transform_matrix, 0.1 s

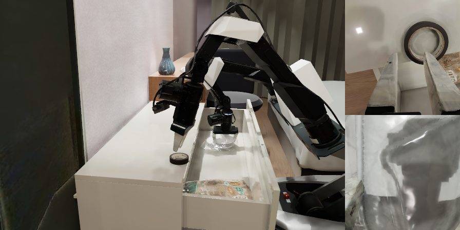R 217 -275 106, 2 -42 -91, -100 -5 0, 100. L 406 432 346, 26 -7 -96, -26 -97 0, 30. Camera 321 1316 699, 11 -95 -28, -99 -11 -1
right matrix: 0.045 -0.999 0.017 0.217 -0.904 -0.048 -0.424 -0.275 0.424 0.003 -0.906 0.106; gripper: 0.100
left matrix: 0.931 -0.262 0.255 0.406 -0.253 -0.965 -0.069 0.432 0.265 0.000 -0.964 0.346; gripper: 0.030

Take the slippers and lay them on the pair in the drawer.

right gripper: 0.101
left gripper: 0.029
